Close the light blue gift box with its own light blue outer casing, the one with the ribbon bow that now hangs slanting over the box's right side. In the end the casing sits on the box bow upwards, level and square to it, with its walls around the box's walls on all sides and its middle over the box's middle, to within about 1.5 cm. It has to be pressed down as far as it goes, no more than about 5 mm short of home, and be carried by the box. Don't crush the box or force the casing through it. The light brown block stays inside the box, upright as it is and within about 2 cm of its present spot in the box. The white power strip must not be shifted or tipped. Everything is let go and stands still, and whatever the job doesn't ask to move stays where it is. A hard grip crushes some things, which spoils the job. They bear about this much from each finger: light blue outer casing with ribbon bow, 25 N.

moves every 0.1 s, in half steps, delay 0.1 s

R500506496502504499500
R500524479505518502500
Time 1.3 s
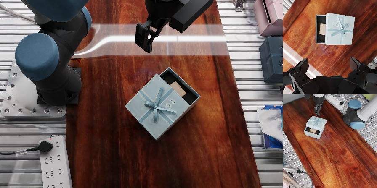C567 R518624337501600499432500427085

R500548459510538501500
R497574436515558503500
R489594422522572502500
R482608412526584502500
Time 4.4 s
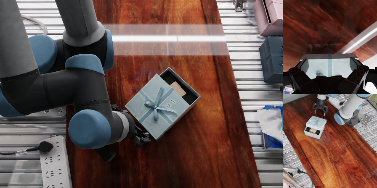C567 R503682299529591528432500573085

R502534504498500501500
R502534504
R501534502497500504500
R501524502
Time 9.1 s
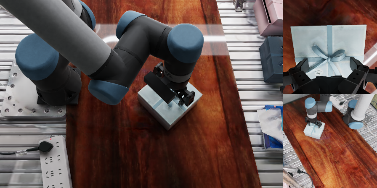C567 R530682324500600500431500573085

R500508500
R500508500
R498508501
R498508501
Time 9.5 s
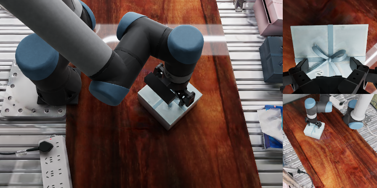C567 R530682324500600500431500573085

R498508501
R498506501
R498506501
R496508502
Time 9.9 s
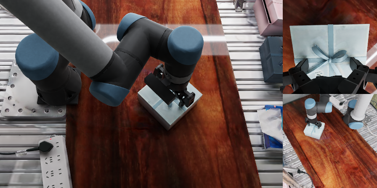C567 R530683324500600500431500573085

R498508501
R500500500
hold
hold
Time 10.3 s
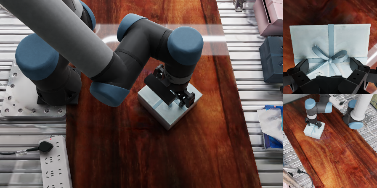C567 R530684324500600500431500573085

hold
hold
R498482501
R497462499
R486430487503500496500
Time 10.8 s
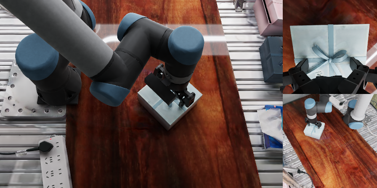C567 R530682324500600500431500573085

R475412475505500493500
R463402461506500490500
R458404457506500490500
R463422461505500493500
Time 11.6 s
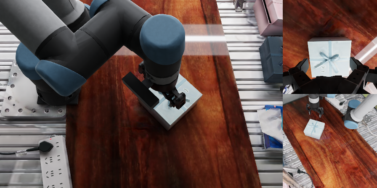C567 R520658315506600506431500573085

hold
hold
hold
hold
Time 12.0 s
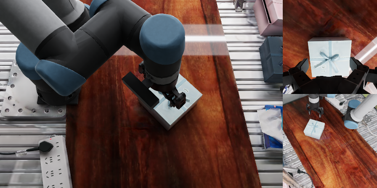C567 R520658315507600506431500573085

hold
hold
hold
hold
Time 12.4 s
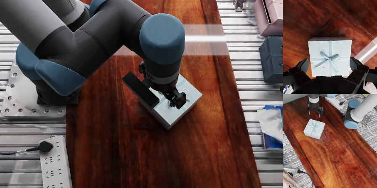C567 R520658315507600506431500573085

hold
hold
hold
hold
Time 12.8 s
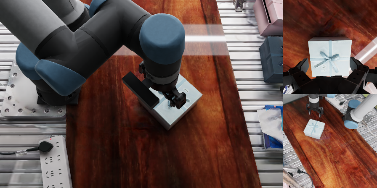C567 R520658315507600506431500573085

done
